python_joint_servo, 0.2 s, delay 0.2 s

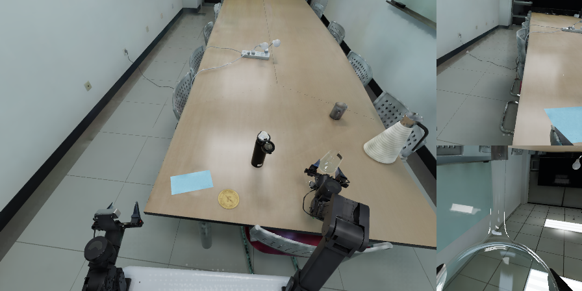R joints -24 112 47 67 0 -178, 476 -516 153, 91 -41 0, 41 91 4, 75. L joints 3 0 1 -1 -2 -2, 241 320 160, 100 8 -3, 8 -100 3, 87. Camera -61 -41 860, 66 2 -75, 4 -100 1
right.servo_j([-0.417, 1.946, 0.813, 1.162, 0.003, -3.110])
right.gripper.move(0.075)
left.servo_j([0.052, 0.000, 0.017, -0.018, -0.028, -0.030])
left.gripper.move(0.087)

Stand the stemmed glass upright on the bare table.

right.servo_j([-0.417, 2.003, 0.806, 1.275, 0.002, -3.127])
right.gripper.move(0.064)
